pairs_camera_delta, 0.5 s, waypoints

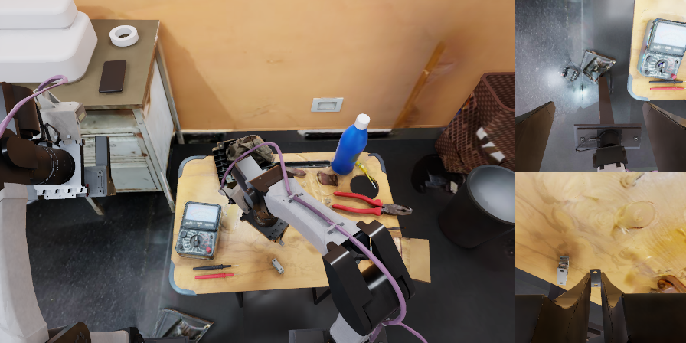R 46 163 813, -2 46 89, 64 -68 37, 9. L -315 32 604, 0 4 100, 100 -5 1, 87. Camera 847, 1 -49 -87

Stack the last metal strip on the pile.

R: position x=-2 y=+41 z=-30 rotation rx=-0.5 ry=+5.5 rz=+11.2 grip=-9 | L: position x=+0 y=+0 z=+0 rotation rx=+0.1 ry=+0.0 rz=+0.0
